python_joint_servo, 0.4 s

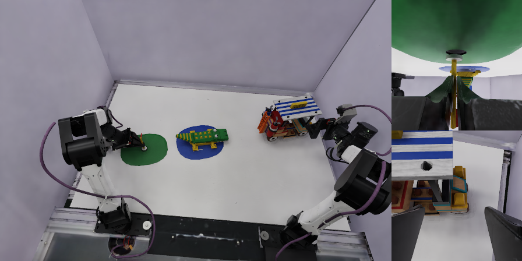R joints -35 101 56 21 -45 -18, 439 -464 151, 93 24 -29, 24 -97 -2, 86. L joints 20 115 71 -54 30 -74, 331 311 46, 6 -51 -86, 99 12 0, 7. Camera -135 50 882, 56 2 -83, 7 -100 3
right.servo_j([-0.606, 1.765, 0.979, 0.362, -0.794, -0.323])
right.gripper.move(0.086)
left.servo_j([0.344, 2.002, 1.238, -0.940, 0.521, -1.298])
left.gripper.move(0.007)

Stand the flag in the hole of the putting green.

right.gripper.move(0.085)
left.servo_j([0.342, 2.018, 1.233, -0.912, 0.519, -1.298])
left.gripper.move(0.000)
